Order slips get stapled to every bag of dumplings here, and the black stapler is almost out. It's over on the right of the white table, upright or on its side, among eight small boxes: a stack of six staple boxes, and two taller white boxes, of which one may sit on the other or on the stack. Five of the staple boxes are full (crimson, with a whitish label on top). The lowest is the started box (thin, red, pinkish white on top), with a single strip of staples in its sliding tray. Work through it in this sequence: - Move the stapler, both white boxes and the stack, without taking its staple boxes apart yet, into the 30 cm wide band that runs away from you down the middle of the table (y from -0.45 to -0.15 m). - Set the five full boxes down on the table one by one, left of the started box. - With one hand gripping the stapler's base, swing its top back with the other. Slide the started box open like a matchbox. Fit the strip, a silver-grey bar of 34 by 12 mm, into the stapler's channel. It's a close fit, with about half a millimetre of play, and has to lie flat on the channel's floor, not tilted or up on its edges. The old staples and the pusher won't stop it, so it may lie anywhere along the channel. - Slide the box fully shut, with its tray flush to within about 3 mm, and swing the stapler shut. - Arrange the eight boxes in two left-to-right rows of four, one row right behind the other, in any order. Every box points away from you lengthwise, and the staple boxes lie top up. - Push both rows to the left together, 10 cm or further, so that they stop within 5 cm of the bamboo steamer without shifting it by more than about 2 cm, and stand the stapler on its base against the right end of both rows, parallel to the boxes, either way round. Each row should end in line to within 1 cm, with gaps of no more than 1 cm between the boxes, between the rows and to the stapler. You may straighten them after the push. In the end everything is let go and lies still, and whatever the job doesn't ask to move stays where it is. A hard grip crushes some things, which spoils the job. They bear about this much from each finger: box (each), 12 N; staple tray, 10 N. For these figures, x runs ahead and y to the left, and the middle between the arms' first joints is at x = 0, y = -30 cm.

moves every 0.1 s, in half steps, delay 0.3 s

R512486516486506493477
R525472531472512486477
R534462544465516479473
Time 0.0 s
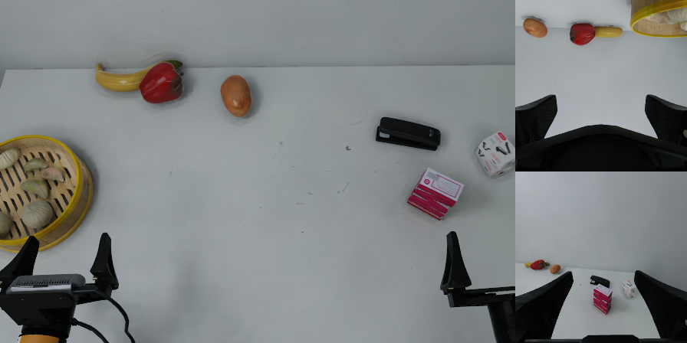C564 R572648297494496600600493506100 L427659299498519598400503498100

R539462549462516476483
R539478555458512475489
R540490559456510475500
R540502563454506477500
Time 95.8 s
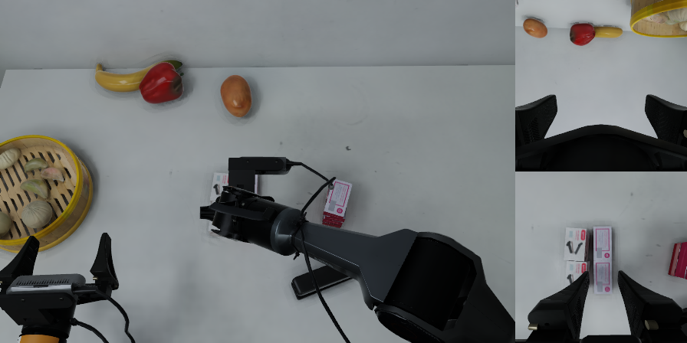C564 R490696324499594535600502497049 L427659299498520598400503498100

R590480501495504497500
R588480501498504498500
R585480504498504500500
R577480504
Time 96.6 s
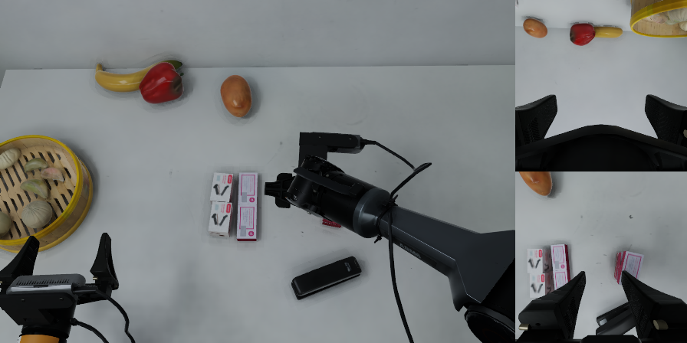C564 R517686328503594534600500491057 L427659299498520598400503498100

R534492497
R528496496
R521496493496500501500
R517498494
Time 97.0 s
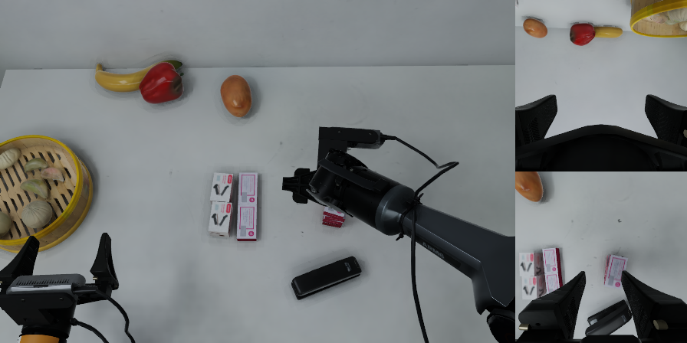C564 R524684329504594535599500489057 L427659299498520598400503498100

R517498492
R519498492
R519498492498502500500
R512500491
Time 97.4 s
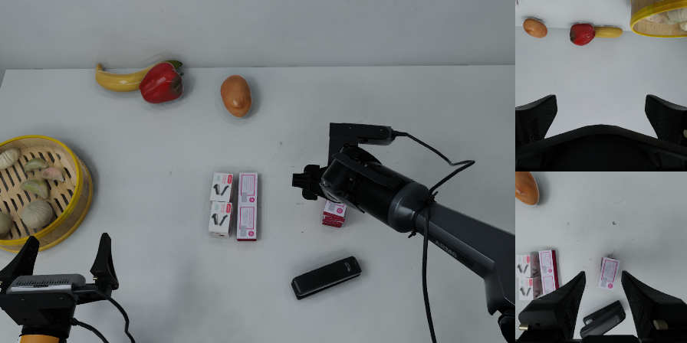C564 R527683329504594534599500489057 L427659299498520598400503498100

R507500492
R502502491
R503502493
R502502491
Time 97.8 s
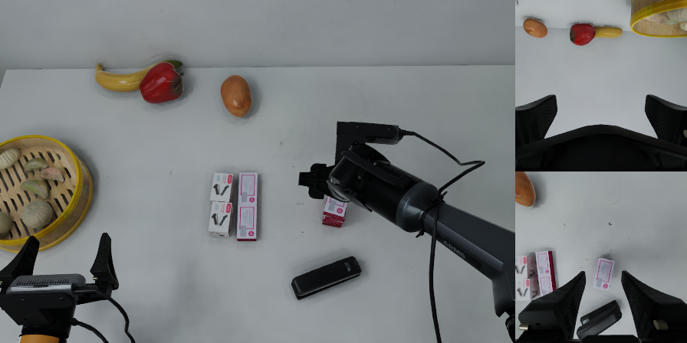C564 R529683329504594534599500489057 L427659299498520598400503498100

R502502491
R501502494
hold
hold
hold
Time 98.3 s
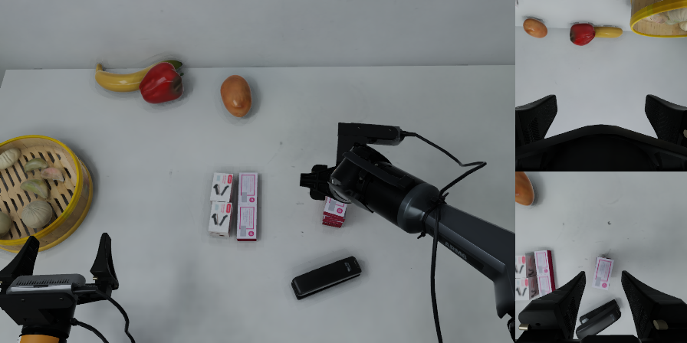C564 R530683329504594534599500488057 L427659299498520598400503498100

hold
hold
R500508500500512500500
R500518502498526500500
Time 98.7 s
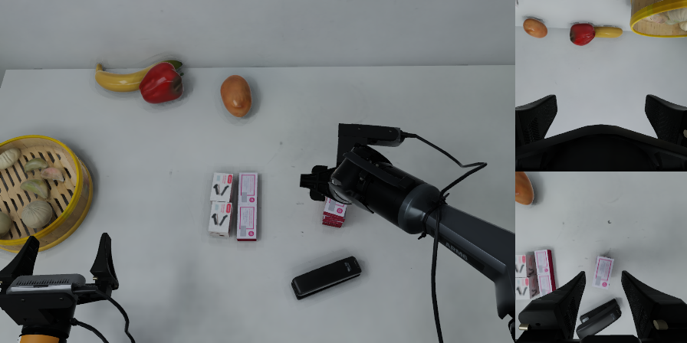C564 R530683328504594533599500488057 L427659299498520598400503498100

R500530502498534500495
R502536502500530498495
R501532504501524496495
R501528504501514496500
R500526502499506496500
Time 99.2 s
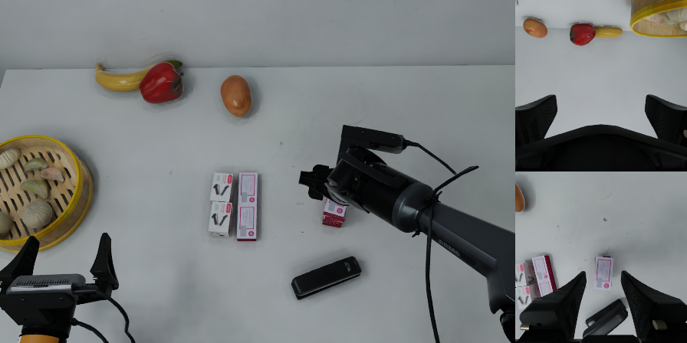C564 R530686328506595532597502475055 L427659299498520598400503498100

R500524502
R500524500
R502524502
R502524502
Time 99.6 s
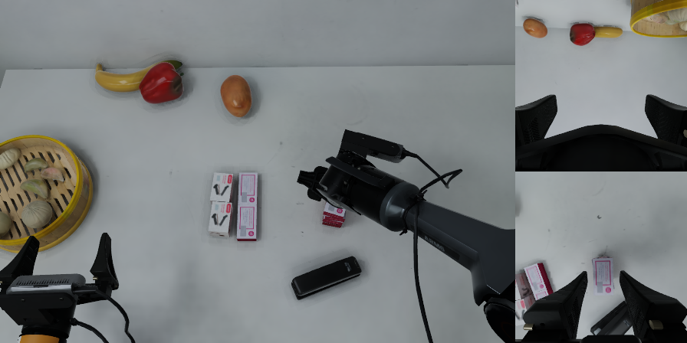C564 R530690329510594531594502467052 L427659299498520598400503498100

R502518502
R500512502
R502508502501500496495
R502508502501500496495
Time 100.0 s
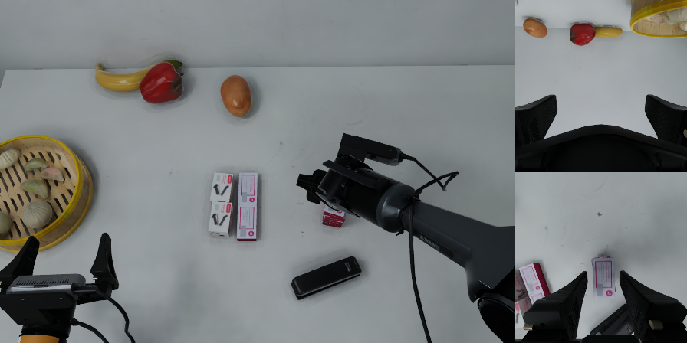C564 R530693329509595531594502467052 L427659299498520598400503498100

R502508500499500496495
R502508500499498496495
R500506500500498498495
R500502500500498498495
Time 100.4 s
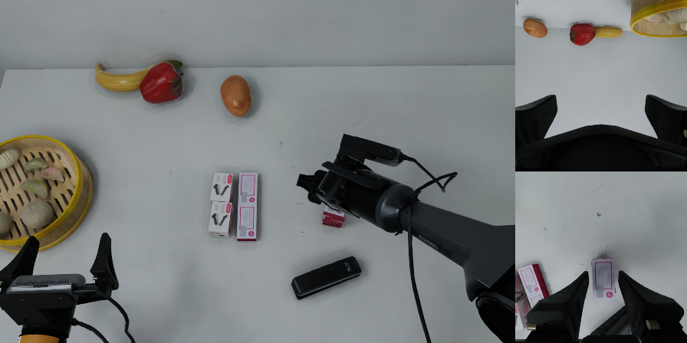C564 R530693329510594532594501466047 L427659299498520598400503498100

R500500500500500500495
R500500500500500500495
R500500500500500500495
R500500500500500500495
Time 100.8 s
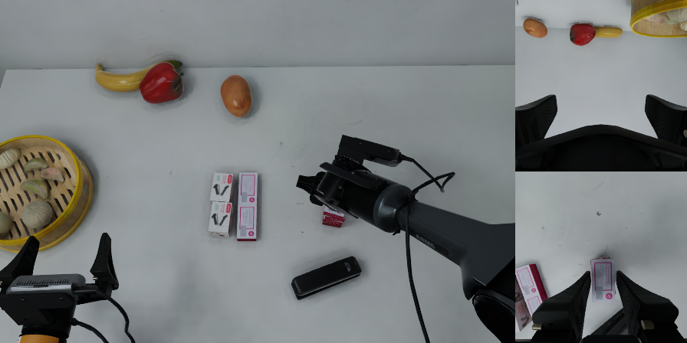C564 R530694329511594531594500467040 L427659299498520598400503498100

R500500500500500500495
hold
hold
hold
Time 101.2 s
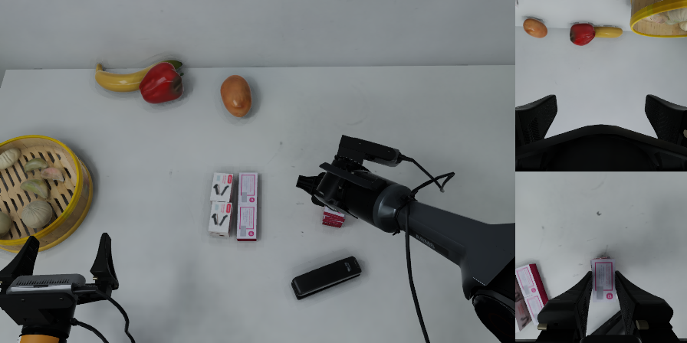C564 R530694329511594531594500467033 L427659299498520598400503498100

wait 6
R488468503500494500500
R479436507500490500500
R452452515500484500500
R434480518500482500500
R422510519500480500500
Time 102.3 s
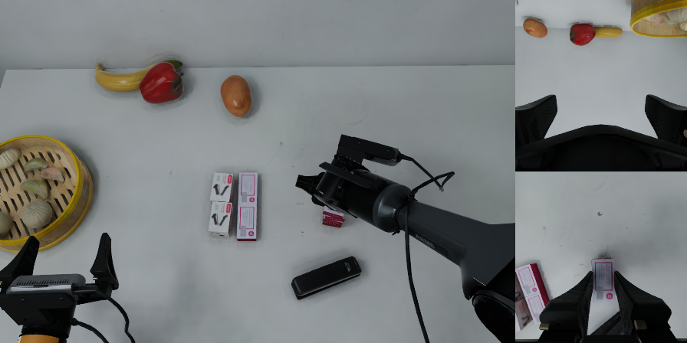C564 R529693329510594532595500469031 L427659299498520598400503498100

R447516512498486500500
R446518514498486500500
R435518520498484502500
R421522523500480502500
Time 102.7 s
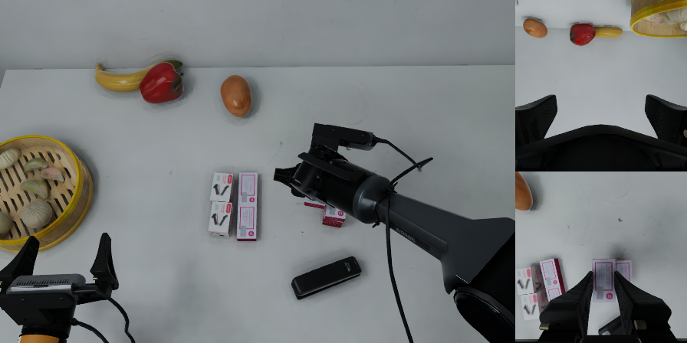C564 R519690332508594533598500479031 L427659299498520598400503498100

R442514515500486502500
R450516513501488504500
R452518515501488504500
R448518515501488504500
